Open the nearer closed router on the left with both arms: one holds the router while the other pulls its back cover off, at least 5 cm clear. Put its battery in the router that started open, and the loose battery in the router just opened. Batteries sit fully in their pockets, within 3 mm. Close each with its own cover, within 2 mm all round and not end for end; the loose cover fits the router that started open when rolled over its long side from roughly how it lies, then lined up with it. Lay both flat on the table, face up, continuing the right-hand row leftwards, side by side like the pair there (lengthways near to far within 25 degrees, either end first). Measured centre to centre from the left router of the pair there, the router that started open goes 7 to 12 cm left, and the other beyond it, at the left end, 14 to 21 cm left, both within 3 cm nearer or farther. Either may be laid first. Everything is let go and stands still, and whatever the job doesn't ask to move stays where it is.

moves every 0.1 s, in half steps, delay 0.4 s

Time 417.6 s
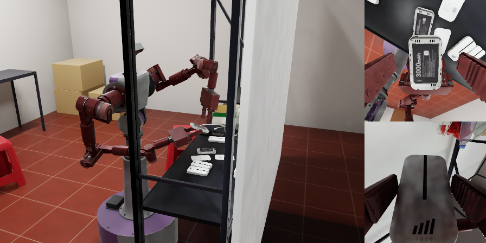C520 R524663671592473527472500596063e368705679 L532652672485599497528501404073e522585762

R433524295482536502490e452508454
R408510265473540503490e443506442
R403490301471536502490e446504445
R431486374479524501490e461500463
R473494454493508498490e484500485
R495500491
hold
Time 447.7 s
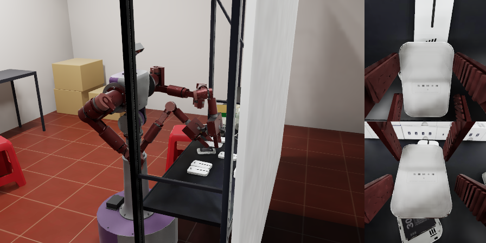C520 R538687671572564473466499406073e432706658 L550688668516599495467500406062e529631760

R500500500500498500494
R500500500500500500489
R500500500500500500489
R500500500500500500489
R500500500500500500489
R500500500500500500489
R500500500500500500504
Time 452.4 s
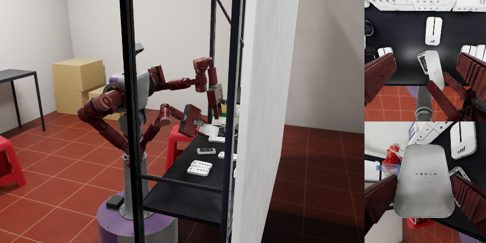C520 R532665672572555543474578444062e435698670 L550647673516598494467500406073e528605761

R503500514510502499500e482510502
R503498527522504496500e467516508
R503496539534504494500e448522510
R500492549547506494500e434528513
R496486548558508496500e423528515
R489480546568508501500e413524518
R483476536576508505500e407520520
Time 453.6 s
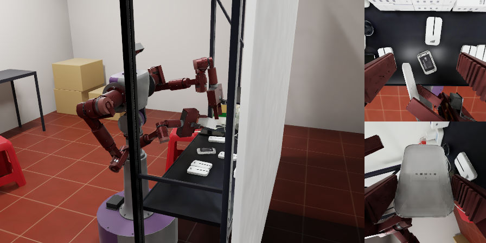C520 R530657688580507560472593525062e406706676 L550647673516598494467500406073e528605761

R477512442581512520500e415484518
R479524442573510519500e425484516
R483528447559510515500e441484513
R488526460543508512500e457486509
R492518477524504508500e474492505
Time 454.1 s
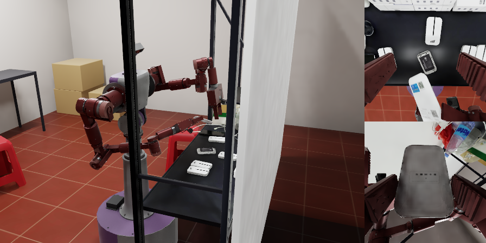C520 R523653678588476541469537588062e381706681 L550647673516598494467500406073e528605761

R495506493507502502500e490498501
hold
hold
hold
hold
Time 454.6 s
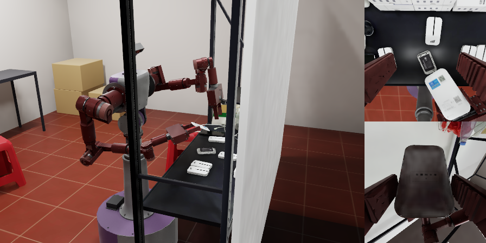C520 R520658669592473527473502596062e370703684 L550647673516598494467500406073e528605761

L496502499500498500500e500500500
L487506498499490503500e499502498
L478510497498480507500e498504494
L469512496499472509500e495504491
L459516493500468511500e494504489
L455518493500466511500e494504489
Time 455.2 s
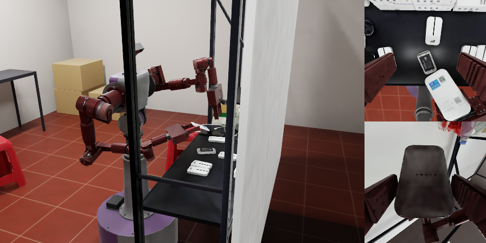C520 R520658669592473527473502596062e369703684 L549647673516599494470499405073e528606760

L456516495500464511500e495506491
L456514497500464511500e495506491
L458514496501466510500e495506491
L463512496503472509500e494504489
L471510497503478508500e495504493
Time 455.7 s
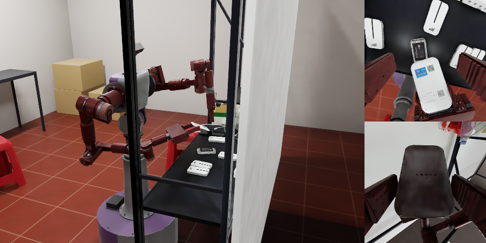C520 R520658669592473527473502596062e369703684 L537652671507600497506497400073e527607758

L485506499501488504500e499502498
L494502500e500500500
hold
hold
hold
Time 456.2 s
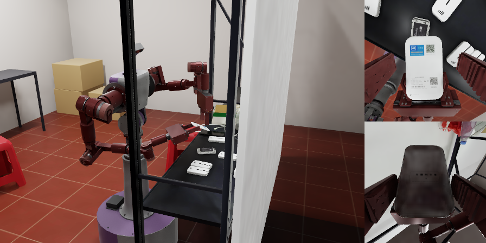C520 R520658669592473527473502596062e369703684 L530654670500600499525499403073e526608756

hold
L496512499e503508503
L485538501e508522506
L482542504502498499500e508526506
L491520503e503514501
L500504500
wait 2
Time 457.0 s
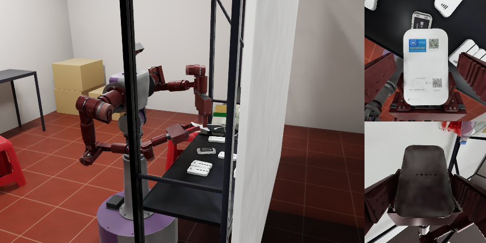C520 R520658669592473527473502596062e369703684 L527660671500600500526500404073e526610757

hold
Le501500502
L500498500e501500502
L500496500e500500500
Le501500502
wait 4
L500500500500500500494
L500500500500500500494
L500500500500500500489
L500500500500500500489
L500500500500500500489
L500500500500500500494
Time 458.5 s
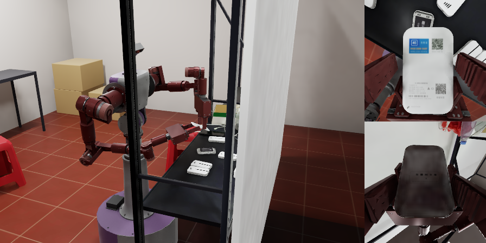C520 R520658669592473527473502596062e369703684 L527661671500600501527501404068e527612757

L500500500500500500494
L500500500500500500494
L500500500500500500504
hold
hold
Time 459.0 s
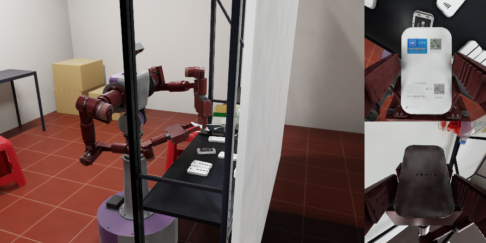C520 R520658669592473527472502596062e369703684 L527661671501600501527500404062e527612757

R500500500500500500514
R500500500500500500514
R500500500500500500505
hold
hold
hold
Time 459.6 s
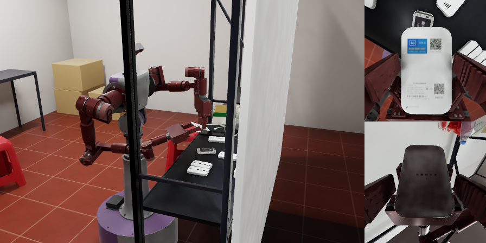C520 R520658669592473527472502596076e369703684 L527661671501600501527500404062e527611757

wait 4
L504490501
L510480503
L517464505
L519454506
L511472502e495466504
L502492499e499480504
hold
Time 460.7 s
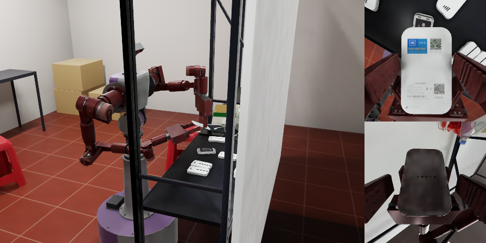C520 R520658669592473527472502596076e369703684 L529657672500600501527501404062e526610757

hold
hold
R494510466498506501500e495504491
R475530382491520503500e478512468
R446540301482536502500e459516445
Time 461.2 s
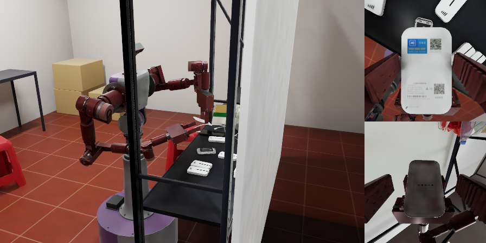C520 R520658669592473527472502596076e368703682 L530653672500600501527501404062e525605757

R422530271475542501500e449514433
R418510300475536502500e452510437
R441498370482524502500e467506456
R476498449492510501500e487502481
R497500491
hold
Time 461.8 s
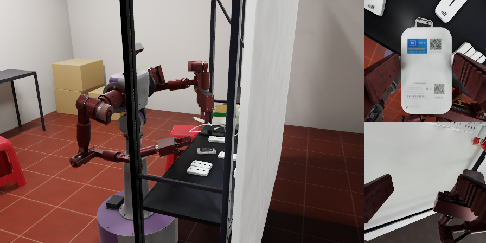C520 R504664619597477501504520598076e361706672 L530653672500600501527501404062e525605757

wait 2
L503512501501500496500e503506501
L508544504505502485500e505516502
L513578506508506474500e507528502
L510606509509510465500e510540505
L498620513508514463500e510548505
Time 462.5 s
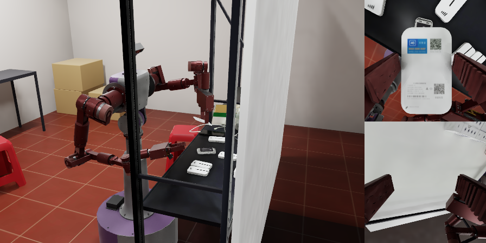C520 R502664616597477499506522597076e358706668 L530653672502600501526500404062e526607757

L489622517508518468500e510550505
L478612516505520473500e508546504
L473590514503520480500e506536504
L478554510501512491500e503524503
L491522505e503510503
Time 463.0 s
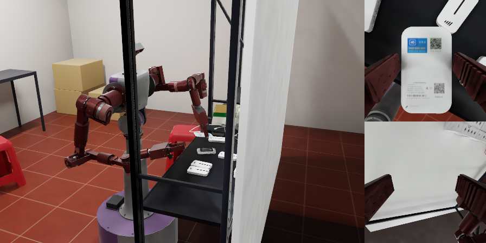C520 R502664616597477499506522597076e358706668 L531680674532595505516500401062e528615758

L498504501
hold
hold
hold
L511504500e501502502
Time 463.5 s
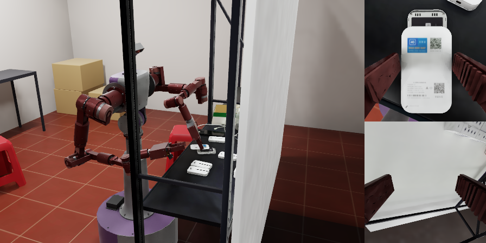C520 R502664616597477499506522597076e358706668 L527694677541591504507501400062e529621759

L529512498e504506505
L532512499e504506505
L515506501e501502502
hold
hold
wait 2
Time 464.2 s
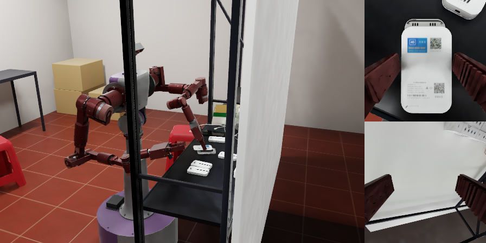C520 R502664616597477499506522597076e358706668 L532695676541591503507500400062e530622760

L507504502
L512506504
L512506504502500499500
L511506502
L509506501
L505504502
L504506501
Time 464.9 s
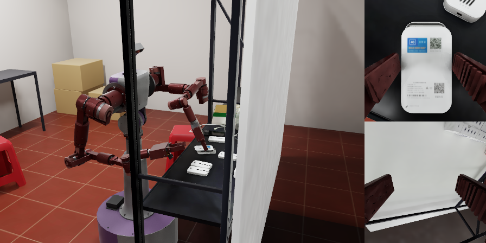C520 R502664616597477499506522597076e358706668 L534696677541591504507501400062e530622761

L504508501
L503508501
L502506499
L504504501
L504504501
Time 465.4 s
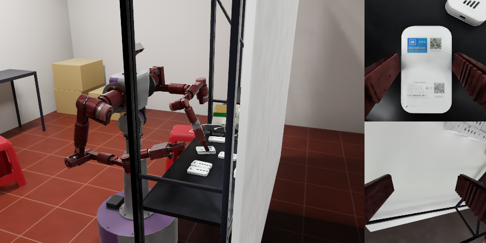C520 R502664616597477499506522597076e358706668 L535698677541591504507501400062e530623761

L504502501
L504500501
L504500501
hold
L502502499
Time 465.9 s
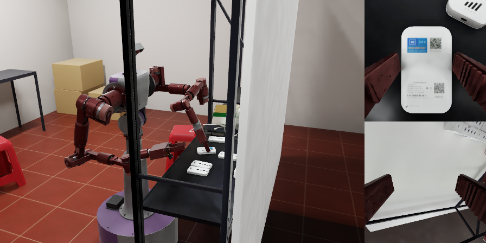C520 R502664616597477499506522597076e358706668 L537698677541591504507501400062e531623761

L500504500
L500504500
L500504500
L498506501
L498506501
L500506500
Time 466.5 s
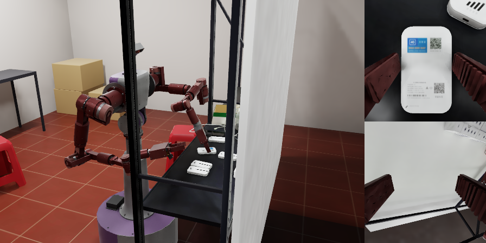C520 R502664616597477499506522597076e358706668 L538699677541591504507501400062e531624762

L500506500
L500500500
hold
hold
hold
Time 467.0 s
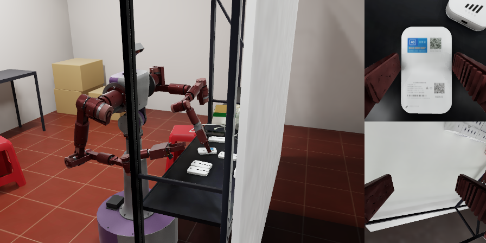C520 R502664616597477499506522597076e358706668 L538699677542591503507500400062e531624762

L500504500500500500514
L500504500500500500509
hold
hold
hold
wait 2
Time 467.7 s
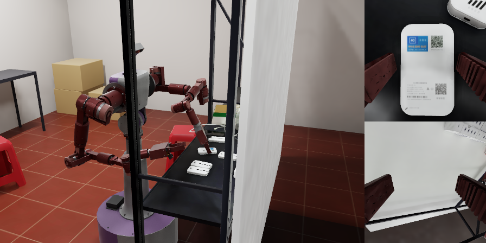C520 R502664616597477499506522597076e358706668 L538700677542591504507501400071e531624761

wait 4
L498500501500500500460
L500500500500500500460
L500500500500500500460
L500498500500500500460
L500500500500500500460
L500494500
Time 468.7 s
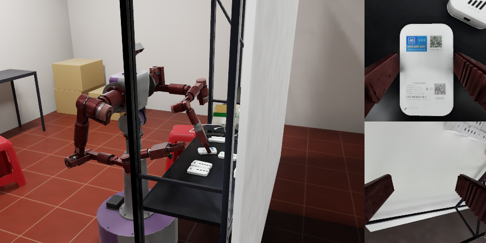C520 R502664616597477499506522597076e358706668 L538700677542591504507501400062e531624762

L500488500
L500476500
L500466500
L500464500
L500468500
L500482500
